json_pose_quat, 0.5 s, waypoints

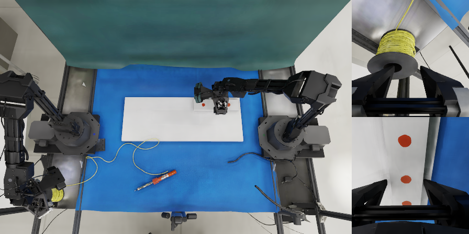R 153 -185 34, -2 -2 -100, 100 1 -2, 64. L -279 519 109, -10 11 -99, -77 -64 0, 45. Camera -233 4 1010, 31 1 -95, 2 -100 0
{"right": {"position": [0.153, -0.185, 0.034], "rotation": [0.001, 0.703, 0.711, -0.012], "gripper": 0.064}, "left": {"position": [-0.279, 0.519, 0.109], "rotation": [0.030, -0.902, 0.425, 0.067], "gripper": 0.045}}

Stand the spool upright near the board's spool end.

{"right": {"position": [0.143, -0.204, 0.106], "rotation": [-0.001, 0.707, 0.708, -0.001], "gripper": 0.065}, "left": {"position": [-0.281, 0.521, 0.093], "rotation": [0.030, -0.901, 0.428, 0.068], "gripper": 0.046}}
